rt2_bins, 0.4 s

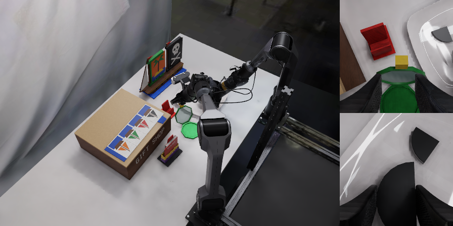R 301 -172 40, 52 32 -79, 52 -85 0, 39. L 339 -22 167, 40 -18 -90, -40 -92 0, 37. Camera -109 693 1158, 36 -49 -79, -81 -59 0

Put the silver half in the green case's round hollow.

0 128 128 128 127 128 128 182 128 128 128 128 128 128 161
